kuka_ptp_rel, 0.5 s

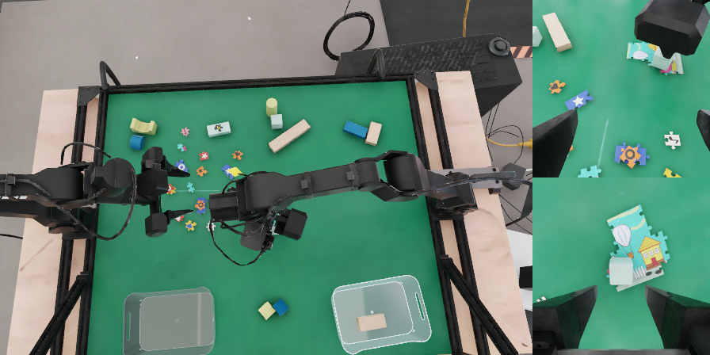R joints 4 135 118 -73 0 -64, -27 -5 60, 0 -1 -100, -39 -92 1, 53. L joints 5 51 24 -9 0 0, 26 168 133, 7 -81 -58, -100 -9 0, 80. Camera -204 -12 971, 29 0 -96, -5 -100 -1

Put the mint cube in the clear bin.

R: PTP_REL {A1 0.29, A2 0.61, A3 -4.39, A4 4.99, A5 0.50, A6 0.29}
R: GRIP(51.3)
